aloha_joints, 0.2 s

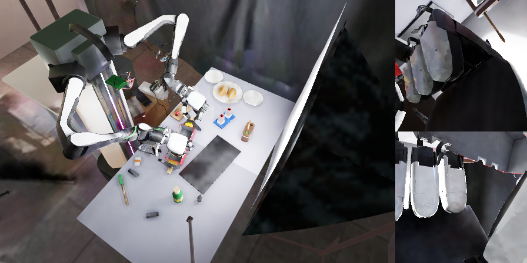R joints -33 -71 47 -107 -40 64, 391 -24 52, -13 65 -75, -99 -16 2, 82, tips 29 124 74, 30 14 81, 22 74 4, 40 70 -7, 51 71 -24. L joints 48 -54 32 -73 -69 100, 364 141 73, 15 -74 -65, 98 19 1, 19, tips 36 -92 81, 36 -45 82, 20 -70 21, 33 -71 6, 48 -69 -7. Camera 799 -554 1161, -28 49 -83, 87 50 0
[0.836, -0.945, 0.566, -1.273, -1.203, 1.754, 0.19, 0.036, -0.092, 0.081, 0.036, -0.045, 0.082, 0.020, -0.070, 0.021, 0.033, -0.071, 0.006, 0.048, -0.069, -0.007, -0.570, -1.237, 0.821, -1.867, -0.700, 1.109, 0.84, 0.029, 0.124, 0.074, 0.030, 0.014, 0.081, 0.022, 0.074, 0.004, 0.040, 0.070, -0.007, 0.051, 0.071, -0.024]

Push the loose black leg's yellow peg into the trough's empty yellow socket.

[0.834, -0.947, 0.566, -1.270, -1.203, 1.747, 0.01, 0.036, -0.092, 0.081, 0.036, -0.045, 0.082, 0.020, -0.070, 0.021, 0.033, -0.071, 0.006, 0.048, -0.069, -0.007, -0.570, -1.237, 0.821, -1.867, -0.700, 1.109, 0.39, 0.029, 0.124, 0.074, 0.030, 0.014, 0.081, 0.022, 0.074, 0.004, 0.040, 0.070, -0.007, 0.051, 0.071, -0.024]
